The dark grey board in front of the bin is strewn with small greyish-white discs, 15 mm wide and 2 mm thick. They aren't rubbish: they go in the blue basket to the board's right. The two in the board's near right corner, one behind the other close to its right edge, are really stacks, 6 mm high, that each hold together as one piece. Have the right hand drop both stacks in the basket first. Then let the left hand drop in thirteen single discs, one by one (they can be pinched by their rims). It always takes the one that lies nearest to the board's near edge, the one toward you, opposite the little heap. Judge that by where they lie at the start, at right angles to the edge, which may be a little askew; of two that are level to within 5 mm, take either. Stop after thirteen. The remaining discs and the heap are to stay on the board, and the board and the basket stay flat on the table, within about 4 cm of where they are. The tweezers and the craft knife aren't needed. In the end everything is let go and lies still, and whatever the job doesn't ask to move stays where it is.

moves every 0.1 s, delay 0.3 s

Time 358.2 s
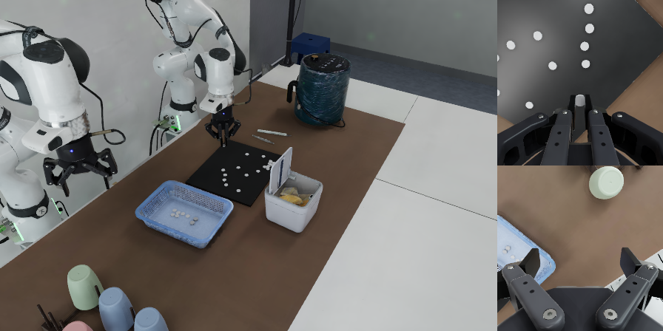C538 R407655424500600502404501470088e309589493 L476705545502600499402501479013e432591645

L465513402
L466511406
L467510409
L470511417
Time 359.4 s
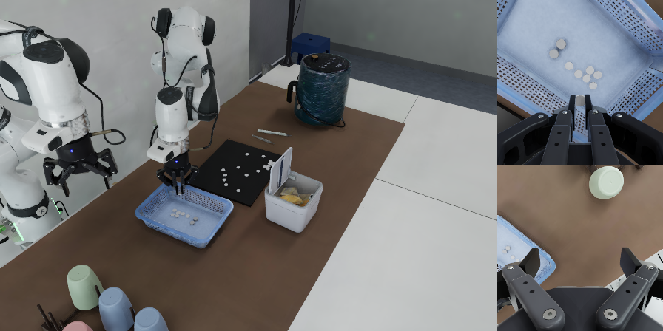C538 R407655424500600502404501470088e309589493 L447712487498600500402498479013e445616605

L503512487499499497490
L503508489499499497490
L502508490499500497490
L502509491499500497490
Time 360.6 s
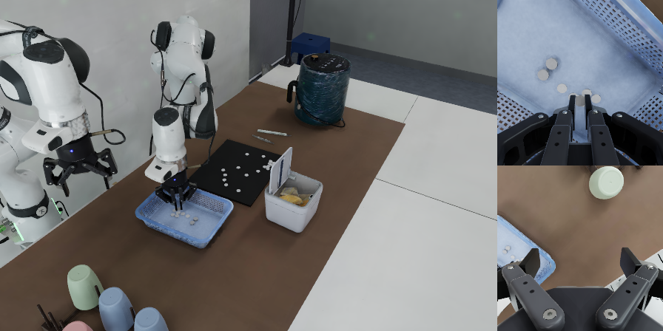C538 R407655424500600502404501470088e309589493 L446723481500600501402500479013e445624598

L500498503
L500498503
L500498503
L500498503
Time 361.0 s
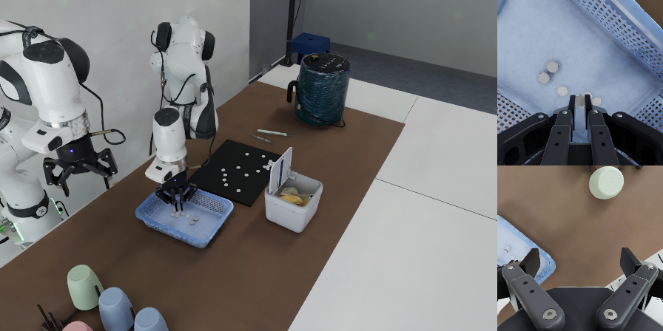C538 R407655424500600502404501470088e309589493 L447723481500600500402500478013e445625597

L500498503
L500499503
L500495503500500500521
L500492503500500500521
L501480507500500500521
L503469510500500500513
L511464526
L518464542
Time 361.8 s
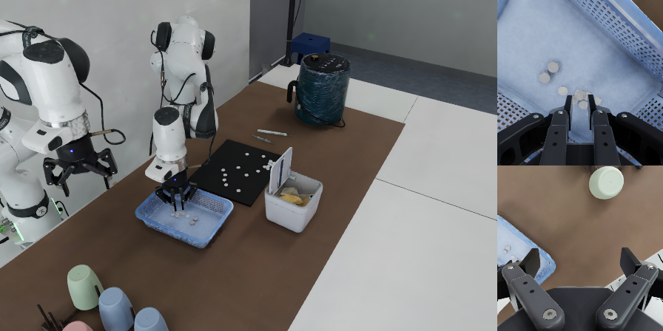C538 R407655424500600502404501470088e309589493 L447721480500600500402500478026e445624598

L527476565
L532487583501501503500
L535496594501501503500
L536501599
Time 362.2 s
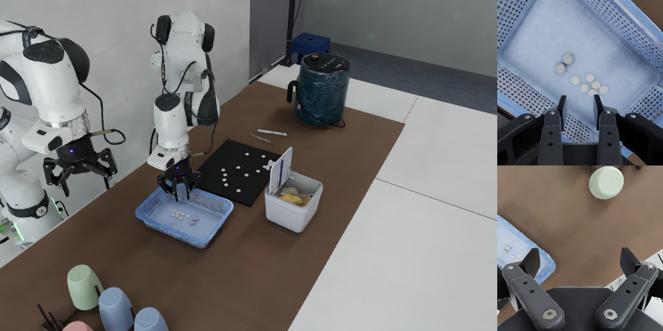C538 R407655424500600502404501470088e309589493 L451712484503600499403503478033e445618603

L533502597
L531502593
L526502583
L524503575497500501500
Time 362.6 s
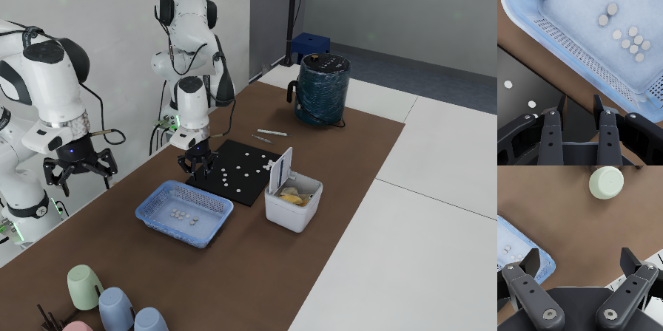C538 R407655424500600502404501470088e309589493 L464709507502600502402502478033e446604619

L519513562497500501500
L515522551497500501500
L510537538497500502500
L506548527497500502500
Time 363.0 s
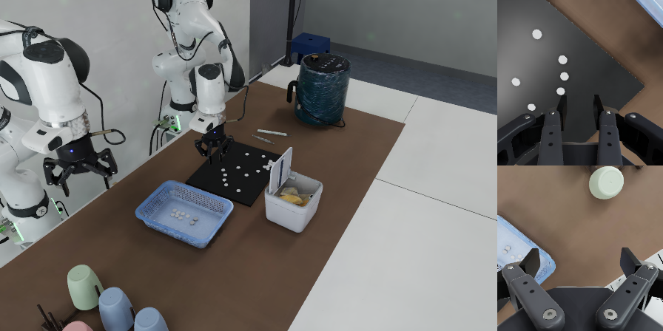C538 R407655424500600502404501470088e309589493 L476710533502600503402502478033e441595634

L502548516497500503500
L500544508497500502500
L500532501498501502500
L502522498
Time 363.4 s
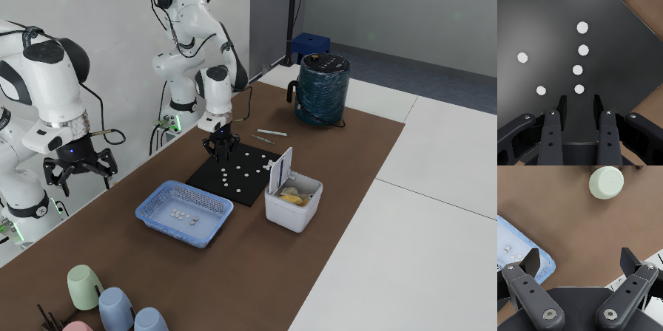C538 R407655424500600502404501470088e309589493 L479720543502600503403503478033e440594637

L503513496
L504508496
L504506496
L504506496
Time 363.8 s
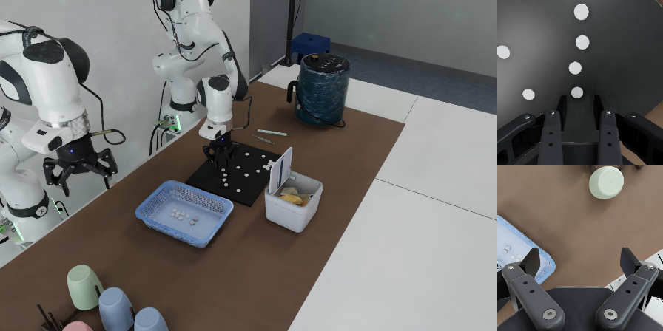C538 R407655424500600502404501470088e309589493 L478728545500600502403501478033e443595635

L504506496
L504507496
L504507496
L504507497
L504507497
L504506497
L503506497
L502504498
L501502499
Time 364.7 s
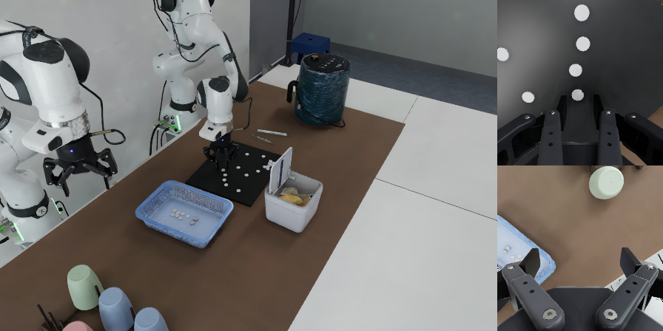C538 R407655424500600502404501470088e309589493 L478729544500600501402501478033e443595634

hold
hold
hold
L500499500499499500466
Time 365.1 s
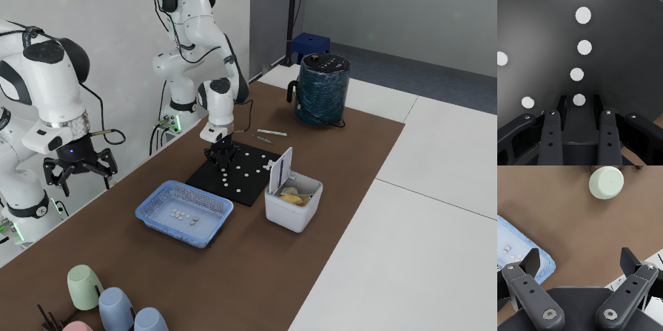C538 R407655424500600502404501470088e309589493 L479731544500600501402500479033e444596634

L500499500499499500466
L500499500500500500467
L499500502500500500481
L499500501500500500487
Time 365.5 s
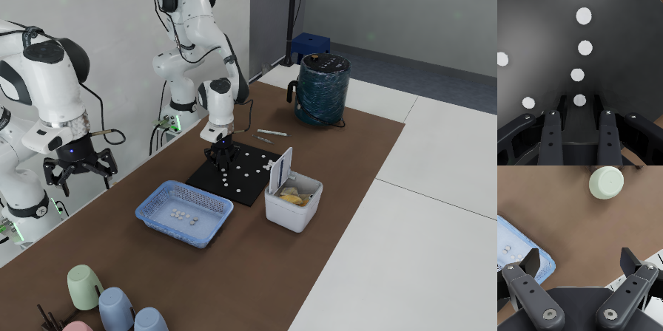C538 R407655424500600502404501470088e309589493 L479731543500600500402500479018e444596634

L499500501500500500487
L499500501500500500487
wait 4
L499496501
L499492501
L497475498
L496458495
L490441478
L484430461
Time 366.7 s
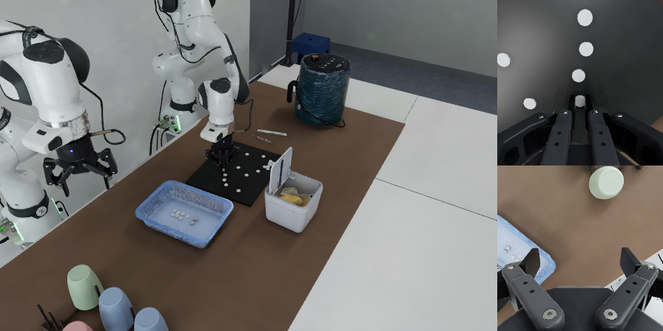C538 R407655424500600501404501470088e309589493 L479730543500600500402500478013e444595634

L475441439
L468457422500498502490
L463479411501498503490
L465496405502498503490
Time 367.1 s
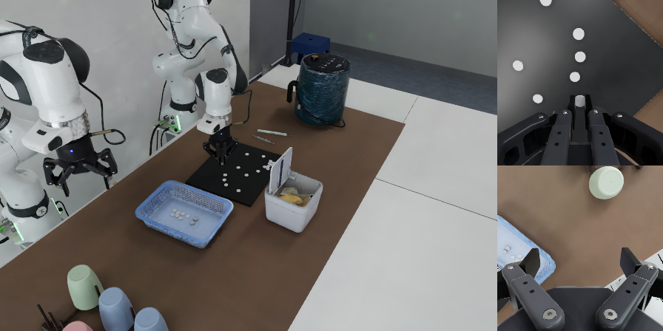C538 R407655424500600501404501470088e309589493 L477715536503600500402503480013e441595635

L470507404502498503490
L474511406502497503490
L479512416503497503490
L482511424503497502490
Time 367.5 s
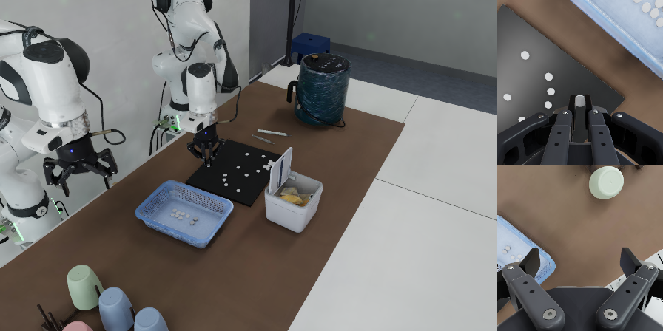C538 R407655424500600501404501470088e309589493 L467707517502600498402502480013e442598628

L486518438502498501490
L490526448
L493533462502498499490
L496536471502498499490
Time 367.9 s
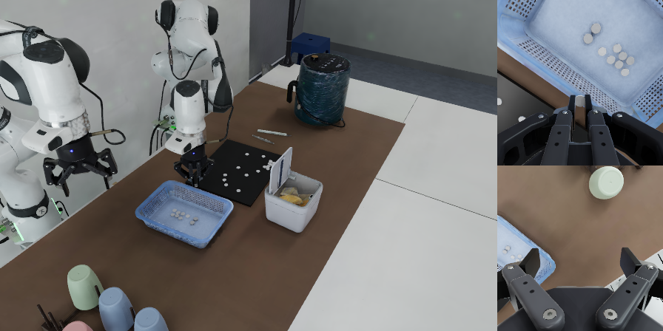C538 R407655424500600501404501470088e309589493 L459710494499600499402499480013e448610611

L498527480502498499490
L500517485502498498490
L501506489501497498490
L501500491500498498490
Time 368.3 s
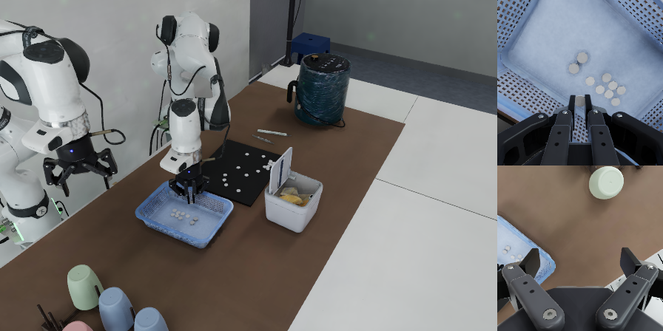C538 R407655424500600501404501470088e309589493 L456720485498600499402498480013e449620602

L501497493501498498490
L500498494501498498490
L500498494501498498490
L500499495501498498490
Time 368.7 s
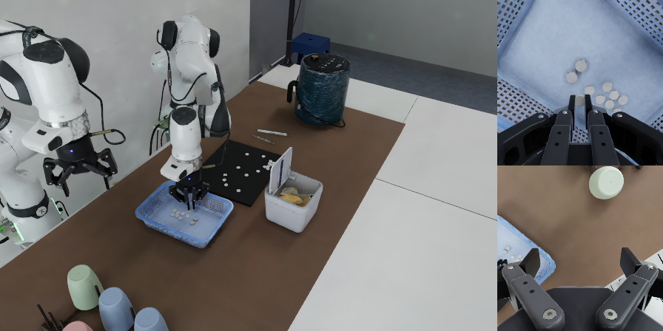C538 R407655424500600501404501470088e309589493 L456723483498600500402498480013e449624599

L500500496
L500501497
L500502498
L501502499
